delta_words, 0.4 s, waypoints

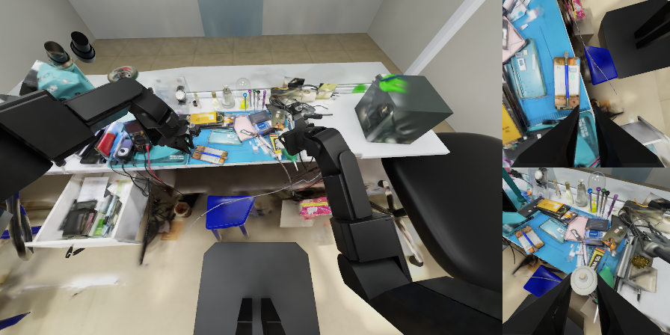R 115 422 362, -39 64 67, 86 0 51, 34. L -223 463 340, 30 95 -7, -24 0 -97, 22. Base. Camera 574, 0 87 50, 100 0 0

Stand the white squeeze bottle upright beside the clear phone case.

R left 103 down 45 away 23 ccw 11 close 34 L right 0 tipaway 0 open 2
